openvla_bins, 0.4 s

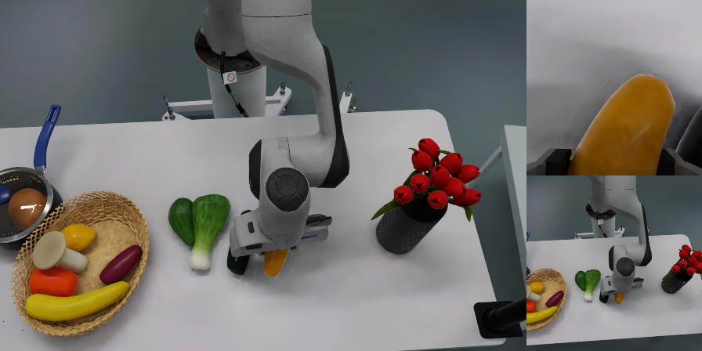R 31 154 966, -3 48 88, -98 16 -12, 57. Camera 967, 1 -47 -88

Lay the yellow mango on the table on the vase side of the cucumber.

128 128 129 128 128 129 228
